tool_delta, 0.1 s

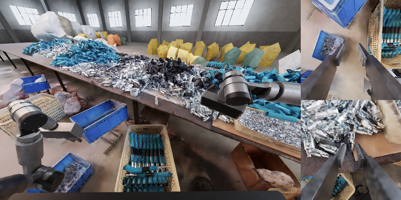R 366 387 421, 33 87 37, 72 2 -69, 21. L -398 495 334, 0 96 28, 100 0 0, 27. Base. Camera 441, 0 56 83, 100 -1 0

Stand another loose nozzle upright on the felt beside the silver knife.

R498500505509500506499 L500500500500500500501 B500500501
